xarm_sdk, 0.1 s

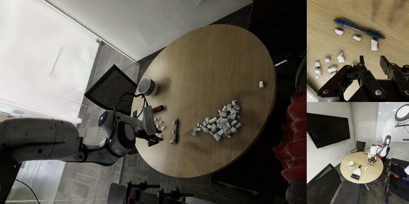R 463 -16 87, 3 1 -100, -94 -34 -3, 38. Camera 291 -615 741, 37 67 -64, 12 -72 -68
arm.set_servo_cartesian([463.4, -16.5, 86.8, -178.1, 0.0, -70.2])
arm.set_gripper_position(366)

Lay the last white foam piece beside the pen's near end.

arm.set_servo_cartesian([444.7, -21.3, 145.0, -180.2, 0.1, -69.2])
arm.set_gripper_position(369)
